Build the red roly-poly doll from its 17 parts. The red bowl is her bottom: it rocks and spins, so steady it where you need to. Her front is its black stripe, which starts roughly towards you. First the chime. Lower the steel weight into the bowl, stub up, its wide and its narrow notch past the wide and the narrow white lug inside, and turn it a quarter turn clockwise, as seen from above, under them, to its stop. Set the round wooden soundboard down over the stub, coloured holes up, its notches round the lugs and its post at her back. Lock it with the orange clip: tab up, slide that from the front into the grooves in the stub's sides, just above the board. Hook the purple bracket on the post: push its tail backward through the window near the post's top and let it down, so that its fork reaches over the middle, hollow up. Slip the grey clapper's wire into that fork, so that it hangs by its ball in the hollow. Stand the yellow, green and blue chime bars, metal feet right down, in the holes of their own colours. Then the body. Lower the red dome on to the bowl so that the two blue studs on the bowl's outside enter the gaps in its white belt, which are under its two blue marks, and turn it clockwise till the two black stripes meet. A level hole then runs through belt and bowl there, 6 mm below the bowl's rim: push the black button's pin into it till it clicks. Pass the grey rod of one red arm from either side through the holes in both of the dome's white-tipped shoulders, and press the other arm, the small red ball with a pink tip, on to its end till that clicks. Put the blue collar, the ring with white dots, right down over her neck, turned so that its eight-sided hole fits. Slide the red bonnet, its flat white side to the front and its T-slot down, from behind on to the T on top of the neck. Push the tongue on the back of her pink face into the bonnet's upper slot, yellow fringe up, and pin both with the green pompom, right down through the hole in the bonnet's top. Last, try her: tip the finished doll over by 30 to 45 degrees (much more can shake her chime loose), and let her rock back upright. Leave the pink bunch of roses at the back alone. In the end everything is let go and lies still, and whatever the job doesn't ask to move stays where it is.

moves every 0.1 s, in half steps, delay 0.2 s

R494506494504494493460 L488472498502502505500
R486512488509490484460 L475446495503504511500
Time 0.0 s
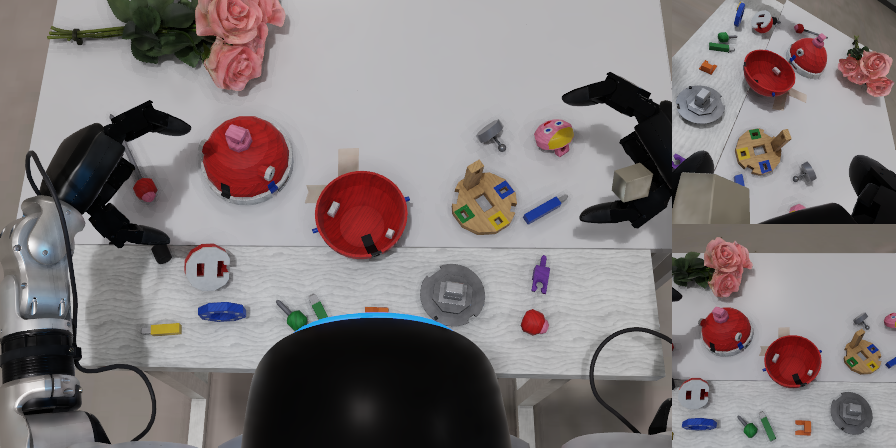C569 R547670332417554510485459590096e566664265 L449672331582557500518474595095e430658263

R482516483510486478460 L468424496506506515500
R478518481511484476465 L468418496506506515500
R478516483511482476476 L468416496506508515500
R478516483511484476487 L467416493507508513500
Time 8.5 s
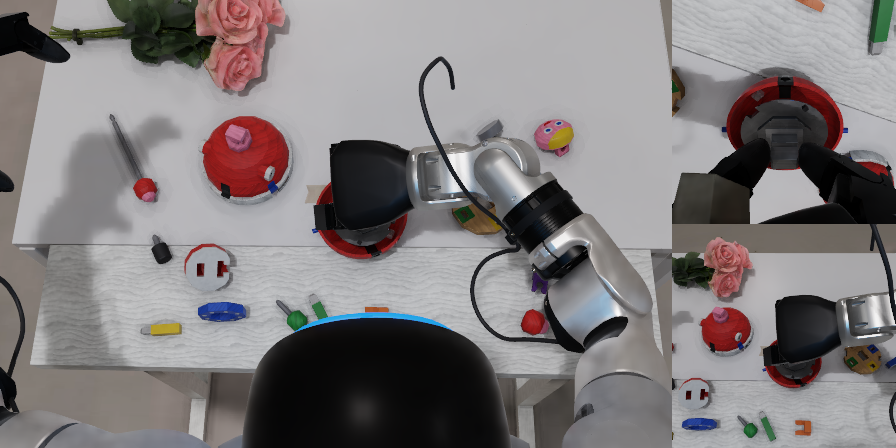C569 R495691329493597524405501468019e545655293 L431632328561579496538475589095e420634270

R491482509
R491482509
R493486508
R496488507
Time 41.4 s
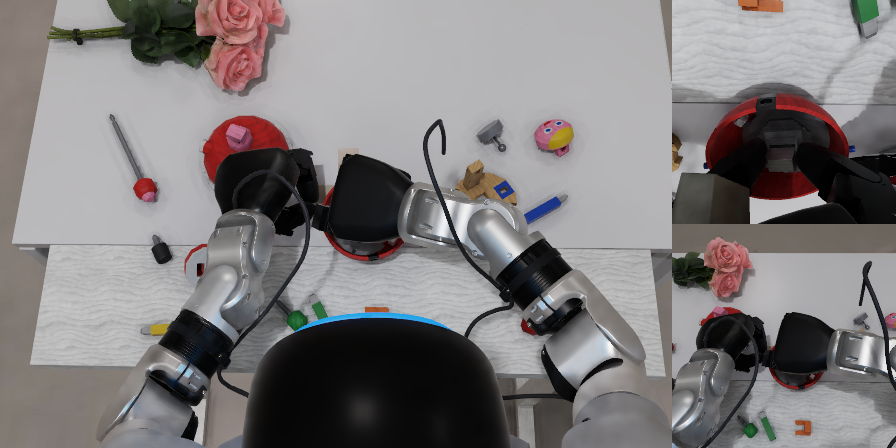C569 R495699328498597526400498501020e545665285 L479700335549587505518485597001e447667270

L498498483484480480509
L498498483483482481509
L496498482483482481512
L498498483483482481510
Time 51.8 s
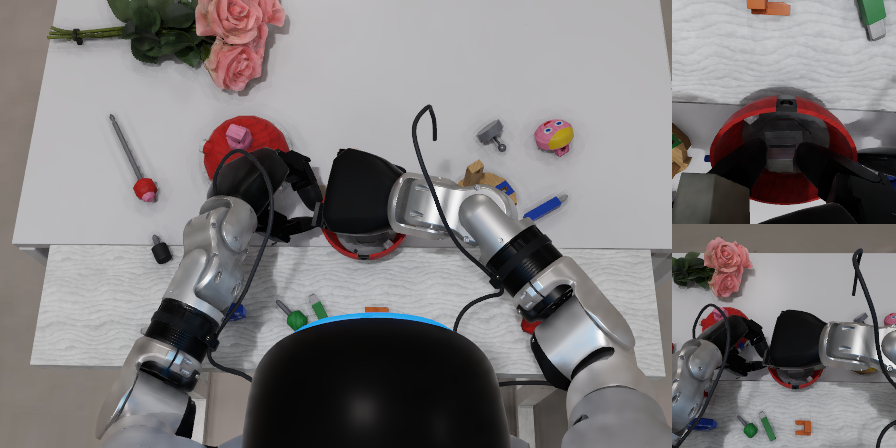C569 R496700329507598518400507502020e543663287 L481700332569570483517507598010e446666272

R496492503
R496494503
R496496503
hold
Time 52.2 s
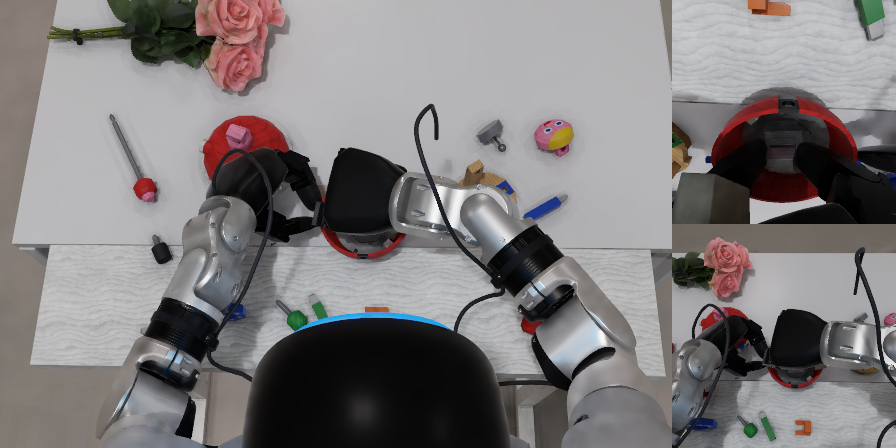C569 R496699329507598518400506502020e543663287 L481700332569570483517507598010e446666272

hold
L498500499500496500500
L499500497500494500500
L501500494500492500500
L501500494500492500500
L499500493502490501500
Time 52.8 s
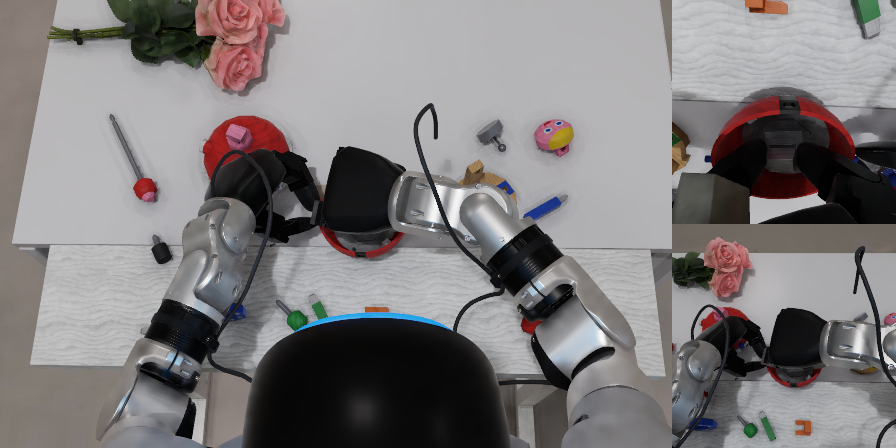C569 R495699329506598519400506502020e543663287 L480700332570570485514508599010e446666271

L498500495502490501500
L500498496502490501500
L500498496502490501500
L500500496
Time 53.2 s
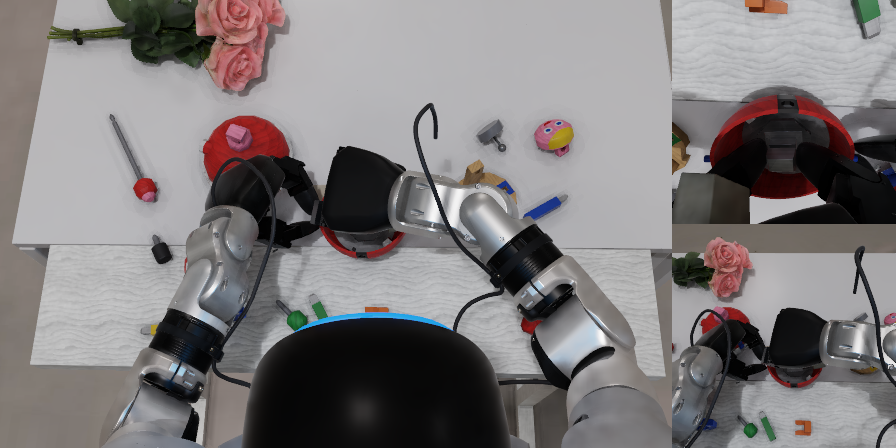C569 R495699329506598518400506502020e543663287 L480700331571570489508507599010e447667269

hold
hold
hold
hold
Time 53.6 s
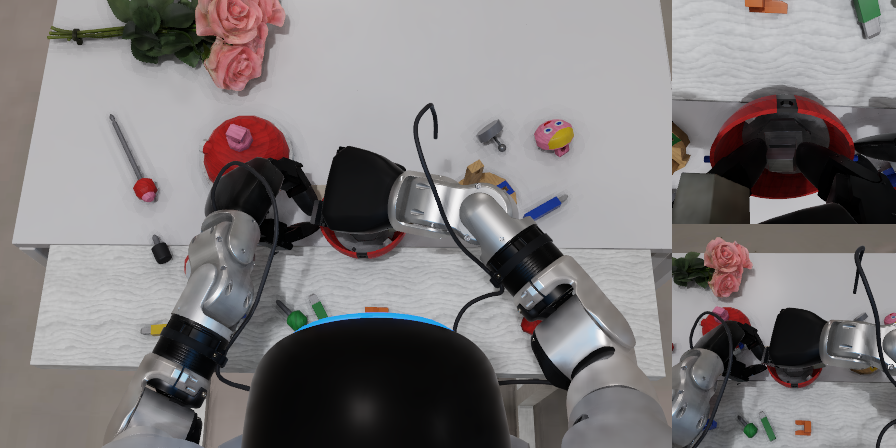C569 R495699329506598518400506502020e543663287 L480700330571570492505507600010e447668268

hold
hold
hold
R503500499
R504500497
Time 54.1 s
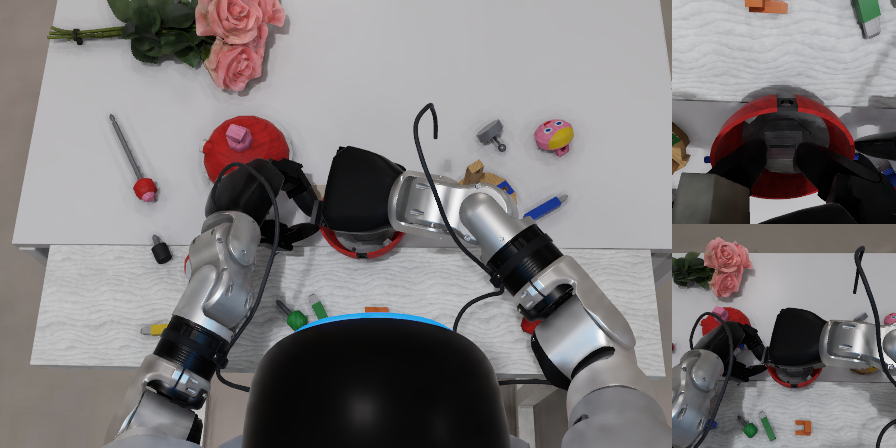C569 R495699329506598519400506502020e543663287 L480700330571570492505507600010e447668268

R504500497
R502500497
R503502495
R505504496497502498490
R504504497
R504504497
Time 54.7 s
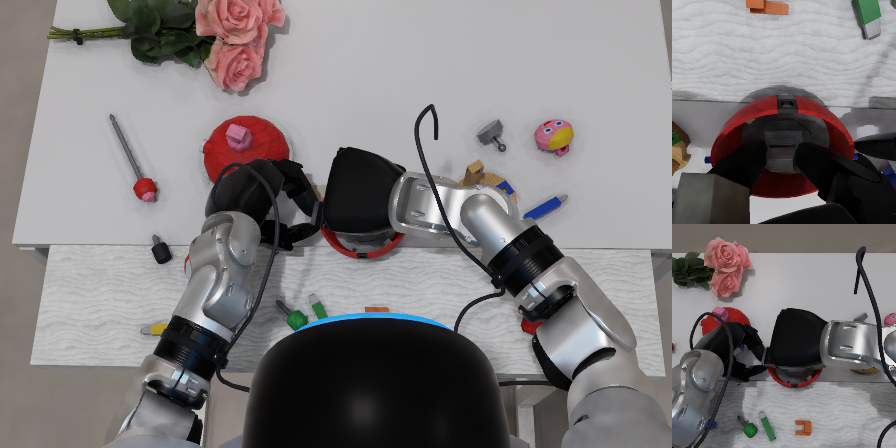C569 R495699329506598519400506502020e543663287 L480700330571570492505507600010e447668268

R501504498497500498490
R501506498 L500498500
R502506497
R499504497497500498490 L501498498
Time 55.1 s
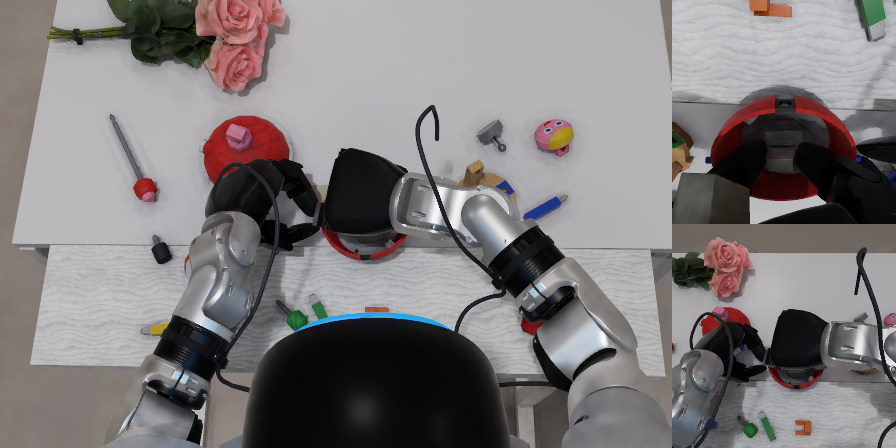C569 R496699328507598518400507502020e543663287 L480700330571570492505507600010e447668268

R499504497
R500504496495500497490 L501498498
R502504497
R502506497 L501498498
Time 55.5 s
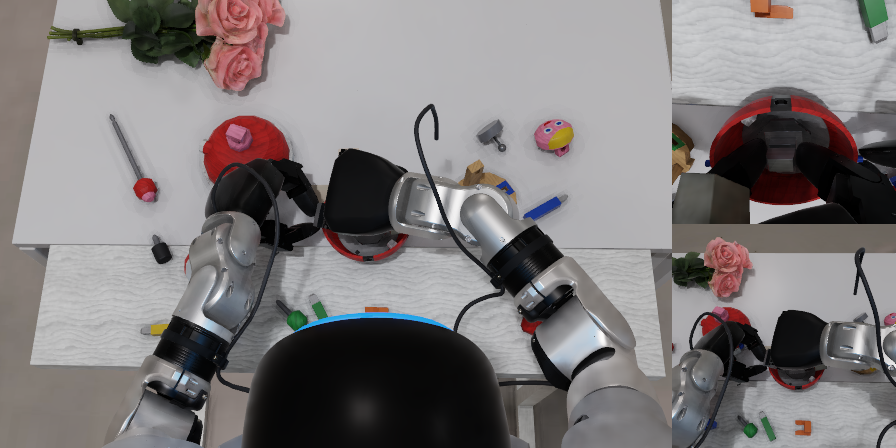C569 R496700328508598517400508503020e543663287 L480700330571570492504506600010e447668268

R499506497
R501506498
R502506497
R502506497
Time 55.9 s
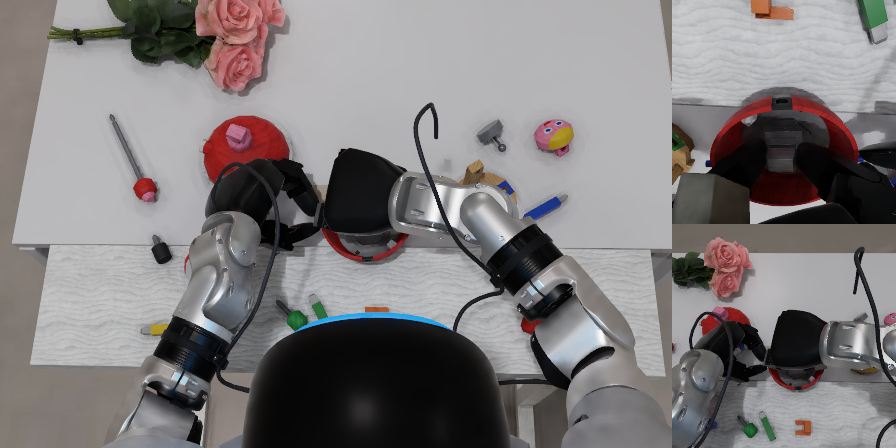C569 R496700328509598516400508503020e543663287 L481699330571570492504507600010e447668268

R502506497
R502506497
R502504497
R502504497
R501502498
R500500500
R500500500497500496514
R500500500499500497506
R501500498499500497511
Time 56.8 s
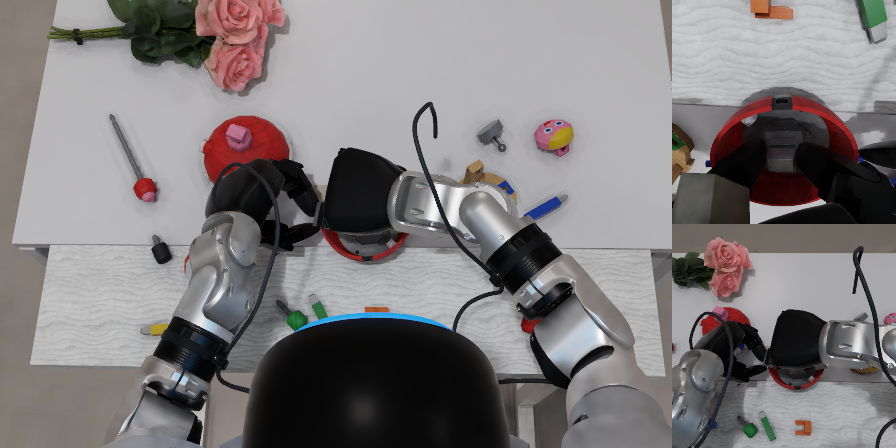C569 R496700328509598515400509503020e543663287 L481699330571570492505507600010e447668268

R501500498500500500509
R501490498500500500510
R500482500500500500508
R502468501504500505507
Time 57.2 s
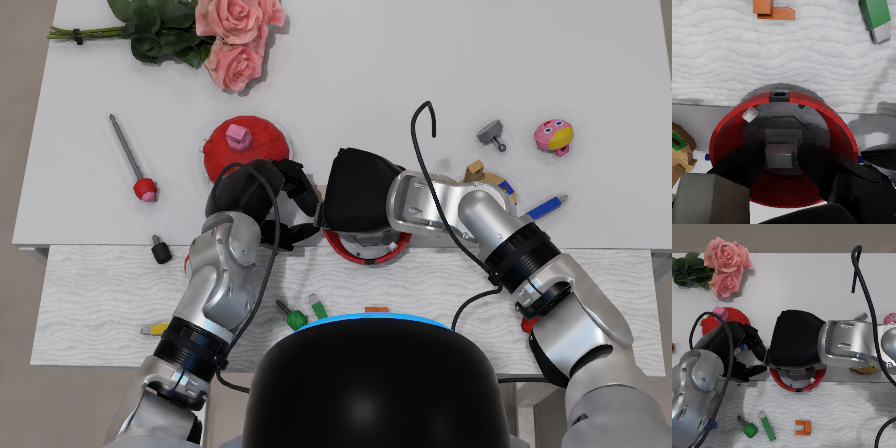C569 R496700328511598515401510503022e542663288 L481699330571570492505507600010e447668268

R504458500509500509506
R517448503513498514505
R530446503513498514505
R541456505512500511505
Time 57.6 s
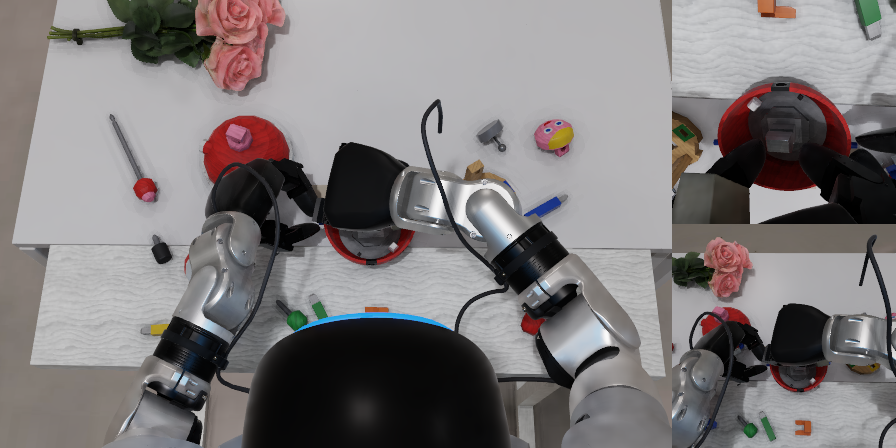C569 R496696328509598517400508503024e544663287 L481699330571570492505507600010e447668268

R537466503510500510505
R535476503507500508505
R529480502507500508505
R525488500504500505505
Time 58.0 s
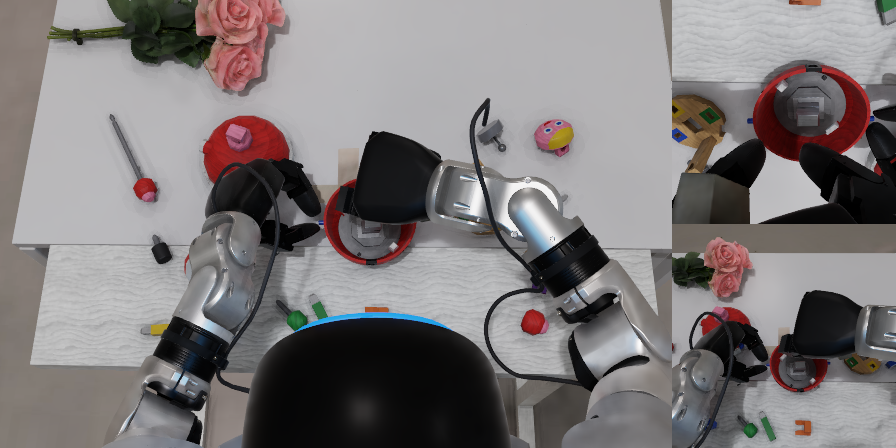C569 R503689329502597524400502503024e551662285 L481699330571570492505507600010e447668268

R521492500503500504505
R520494502501500503505
R520494502499500502505
R521496500500500500505
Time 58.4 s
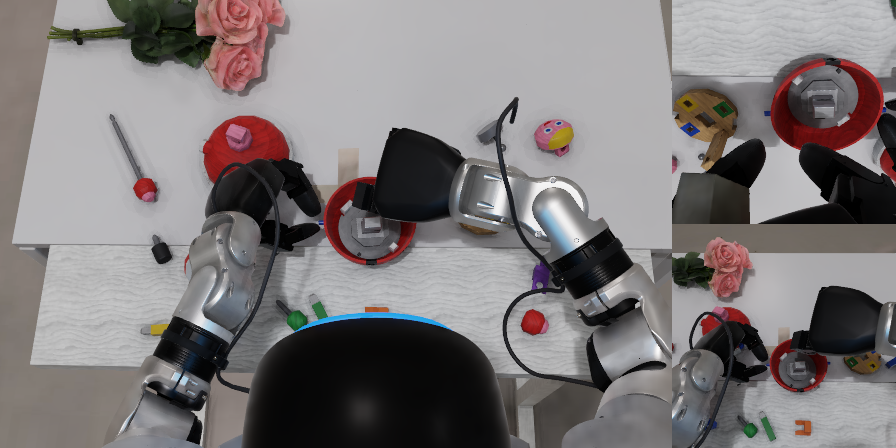C569 R507687329500597526400499503024e554662284 L481699330571570492505507600010e447668268

R521496500500502500505
R515496502500502500505
R508496502499502502505
R504498500499500502505
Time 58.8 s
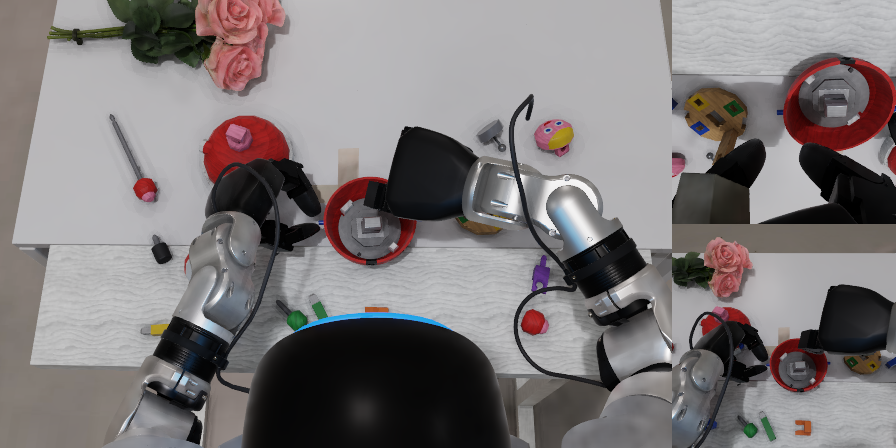C569 R510686329500597526400499502024e556661283 L481699330571570492505507600010e447668268

R505498503500502500505
R505498503500502500505
R505498503500502500505
R503498502500502500505
R503500502500502500505
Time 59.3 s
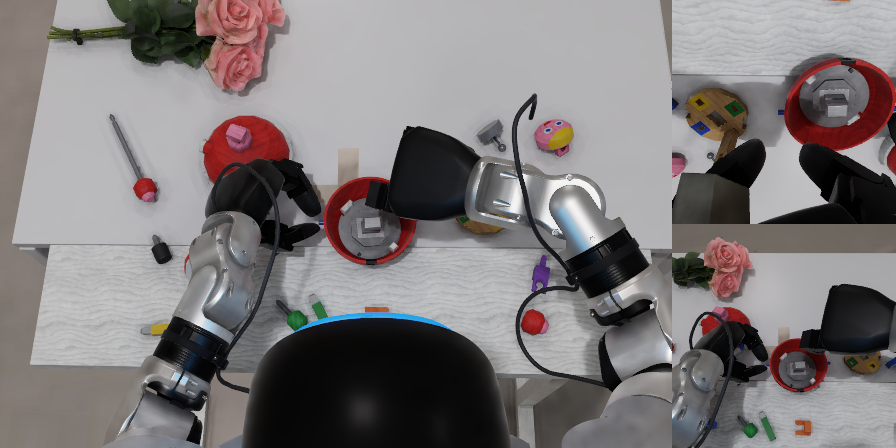C569 R510686329500597526400499502024e556661283 L481699330571570492505507600010e447668268

R502500501500500500505
R502500501500500500505
R501500498500500500505
R500500500500500500505
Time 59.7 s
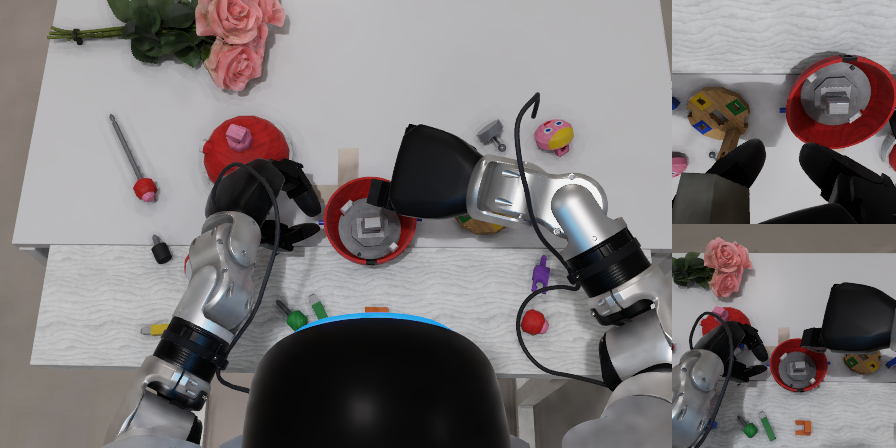C569 R511686329500597526400499503024e556661283 L481699330571570492505507600010e447668268

R500500500502500501505
R498500499500500500505
R483506497490494501510 L501502498503500499500
R467512493478490502510 L502504497506498497500
R451522489469486503509 L503502495509498496500
R449530485466486504507 L503500495510498494500
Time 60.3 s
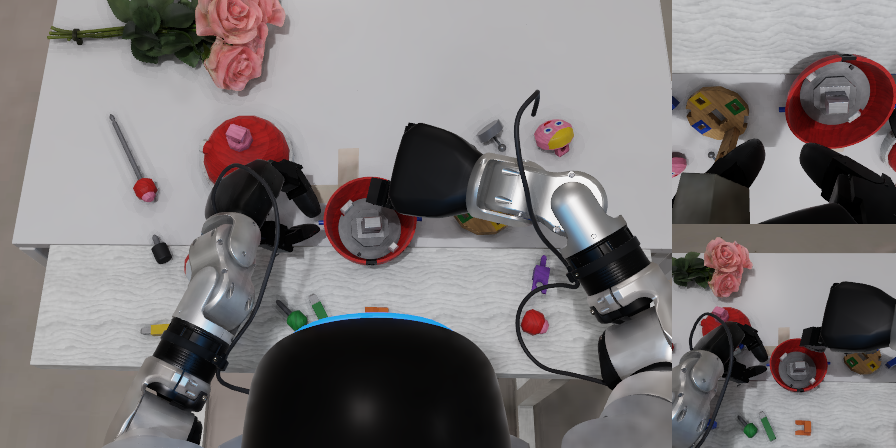C569 R509686329499597524400498502026e555660284 L480700330571570493504506600010e447668267

R453536485466486504506 L504496500509498496500
R464536487469486503506 L506496501
R478530490477490501506 L505496503
R490530494487494499505 L504498500
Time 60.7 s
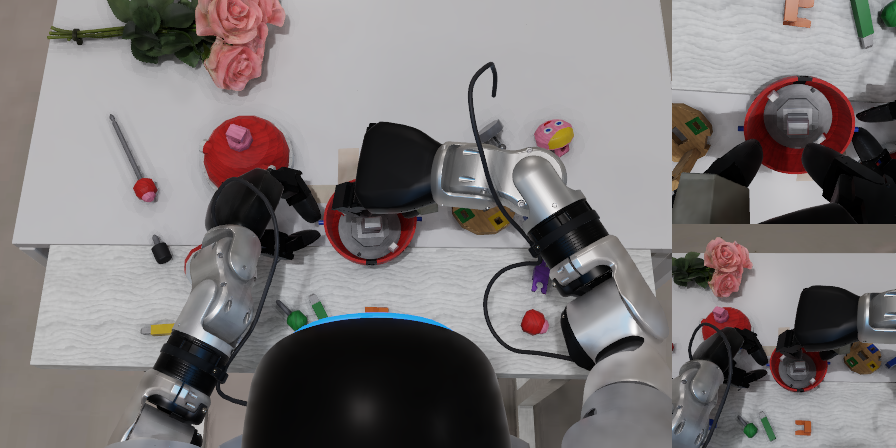C569 R500690328494600506400495494029e548658290 L481701329572569496503502600010e447669265

R495530497495498497505 L506500501
R498526499499498497505 L506500501
R497522501501498498505 L504500500
R496518503501498498505
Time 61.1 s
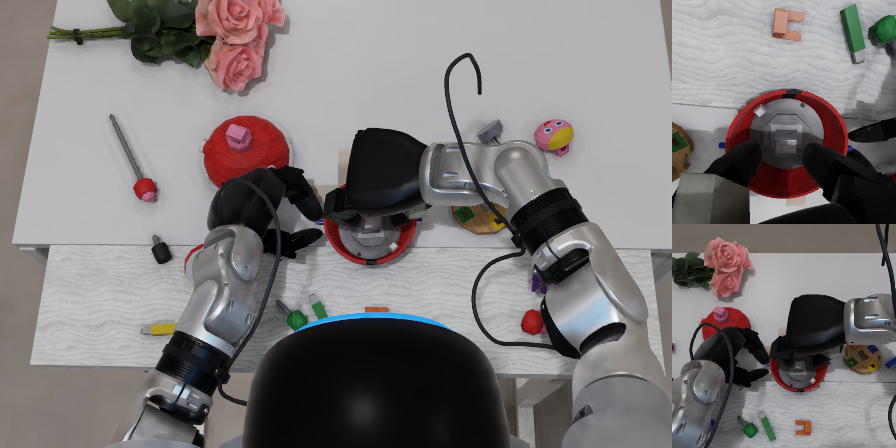C569 R498694327493600497401493492029e544657292 L481700329572569497503501600010e448669265

R496518503502498497505
R496518503502498497505
R498518503502500497505
R499512502499500497505
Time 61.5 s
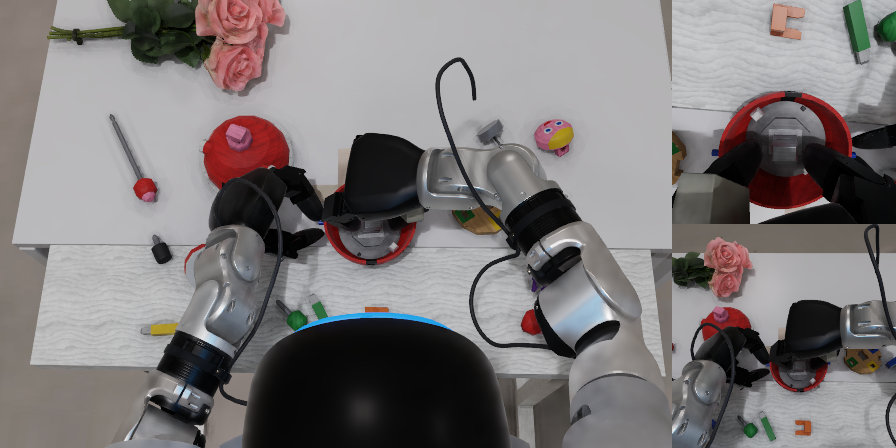C569 R498697327493600497401493492029e543657293 L482700329572569497503501600010e448669265

R500506500499498497505
R498502499501498498505
R498502499501496498505
R498502499501498498505
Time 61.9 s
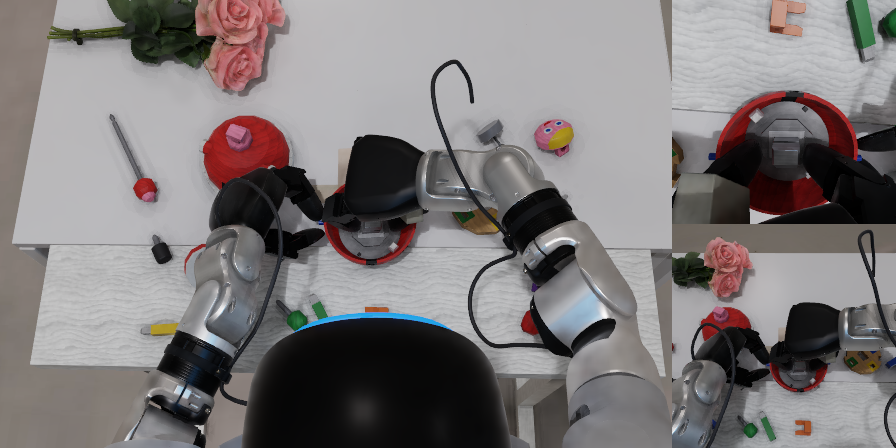C569 R498699328493600497401493493029e542656293 L482700329572569497503501600010e448669265

R498502499502498497505
R498502499501498498505
R498502499501498498505
R501502498500498500505
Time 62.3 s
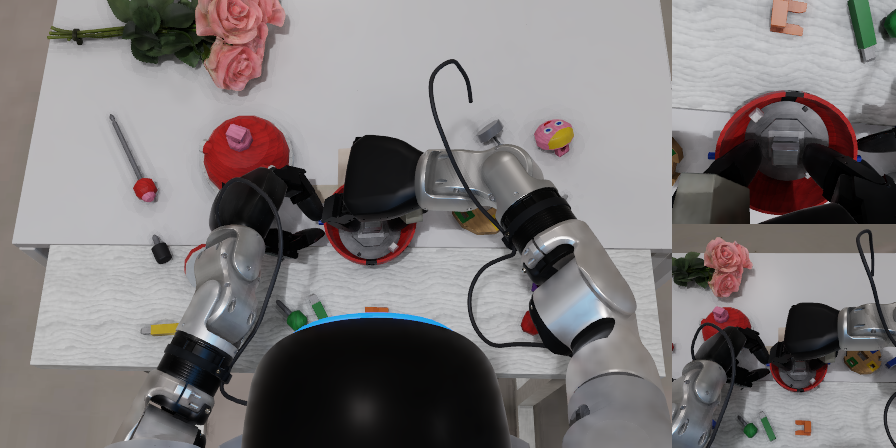C569 R498699328494600498401493492029e542656293 L482700329572569497503501600010e448669265

R500500500500500500505
R500500500500500500505
R502500501500500500505
R500500500500500500505
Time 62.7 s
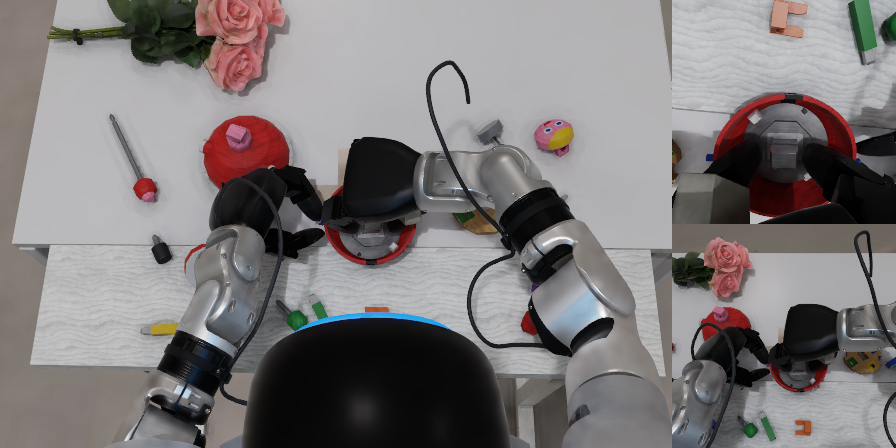C569 R497699327494600498401494491029e542656293 L482700329572569497503501600010e448669265

R500500500500500500488 L499500497500496500500
R497500501500500500488 L500500496500492500500
R497500501500500500472 L500500496500492500500
R500500500500500500476
R500500500500500500485
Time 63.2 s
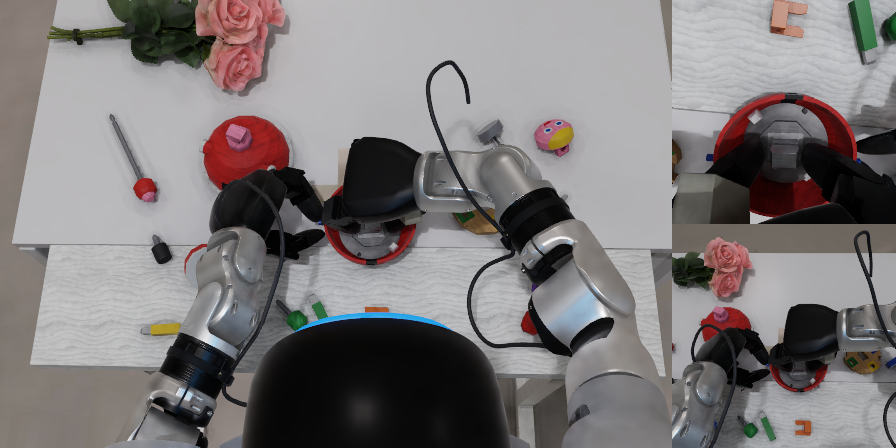C569 R497699327494600498401494491022e542656293 L482700329572569499500501600010e449670264

R500498500500500500484
R500500500500500500484
hold
hold
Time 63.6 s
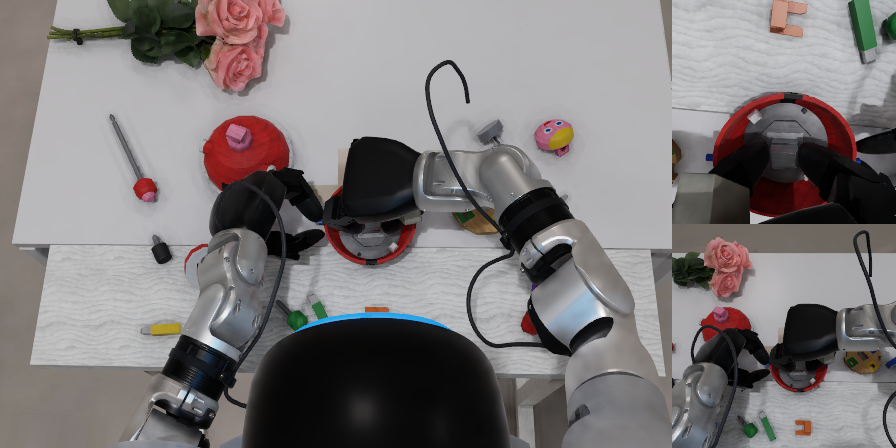C569 R497699327494600498401494491019e541656293 L482700328572569500499501600010e449670264

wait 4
R498500499500506500490
R498500499500512500490
R499498502499516502490
R497500501499516502490
R498500499499518502490
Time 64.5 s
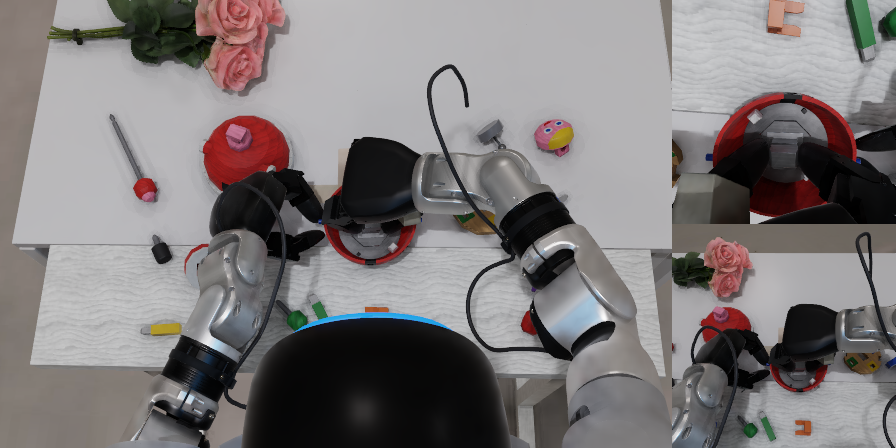C569 R497699327495600498400495495019e542657292 L482700328572569500499501600010e449670264

R497500501499518502490
R499500502499518502490
R500500500499518502490
R500500500499514502490
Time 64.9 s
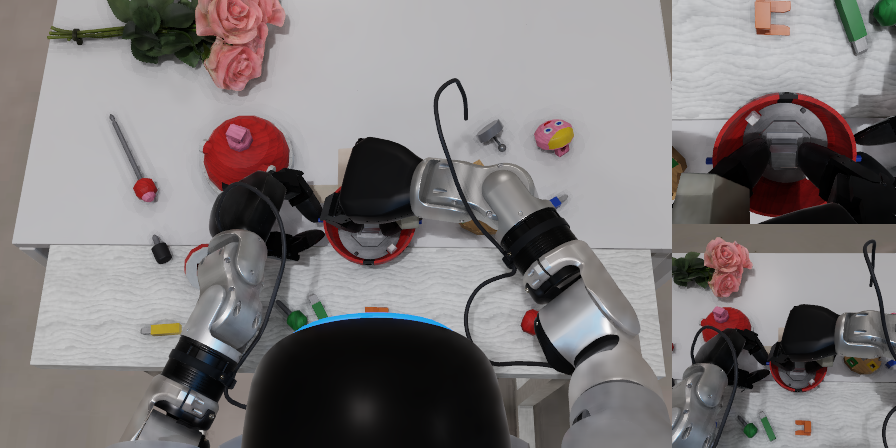C569 R497699327494600499400494504019e543660290 L482700328572569501499501600010e449670264

R495494502500506504490
R495494502
R495494502
R496494503
